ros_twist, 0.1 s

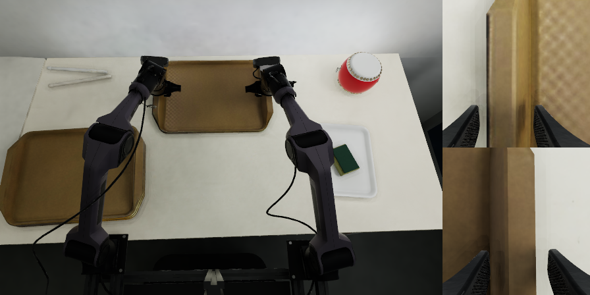R 571 -188 38, 38 -10 -92, 7 -99 14, 46. L 547 214 38, 32 15 -94, 6 -99 -14, 45. Camera -12 -13 942, 36 -1 -93, 3 -100 2

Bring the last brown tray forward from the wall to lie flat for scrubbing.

right_twist: {linear: {x: -0.001, y: 0.003, z: -0.005}, angular: {x: -0.01, y: 0.00, z: 0.05}}
right_gripper: {position: 0.046}
left_twist: {linear: {x: -0.002, y: 0.003, z: -0.002}, angular: {x: 0.01, y: 0.03, z: -0.03}}
left_gripper: {position: 0.046}
